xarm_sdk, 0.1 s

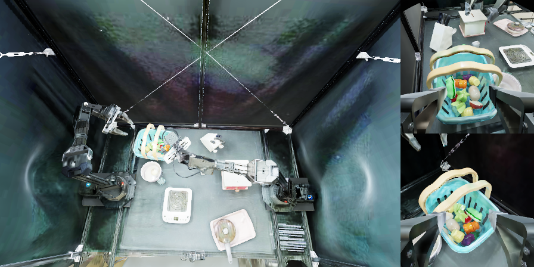R 190 165 276, 60 60 -53, 71 -70 0, 58. L 273 380 269, -21 -82 -53, -97 23 2, 58. Camera -208 12 1220, 44 -1 -90, 2 -100 2
right.set_servo_cartesian([189.9, 164.8, 275.7, 180.0, -58.1, 45.3])
right.set_gripper_position(838)
left.set_servo_cartesian([273.3, 380.0, 269.1, 177.5, -58.1, -101.4])
left.set_gripper_position(840)

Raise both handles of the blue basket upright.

finish()
